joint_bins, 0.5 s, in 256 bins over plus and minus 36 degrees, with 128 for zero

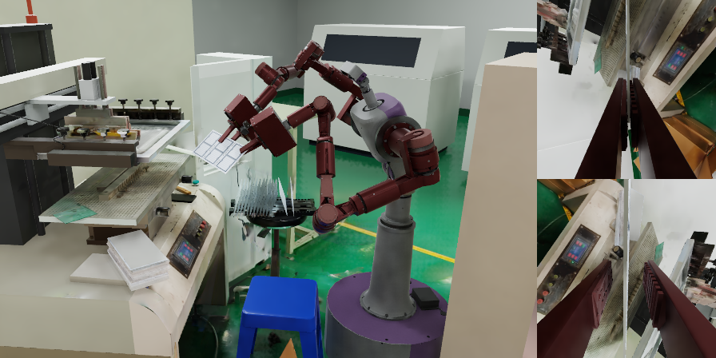R joints 60 107 -13 -51 92 55 -45, 633 162 372, 69 36 -63, 53 35 77, 26. L joints -10 81 -52 -115 -22 115 23, 570 258 370, 84 -10 -53, -53 -35 -77, 1. Camera 651 1776 822, -10 -93 -34, -99 11 0

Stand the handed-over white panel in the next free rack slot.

128 130 128 131 128 130 127 0 128 128 128 128 128 128 128 0
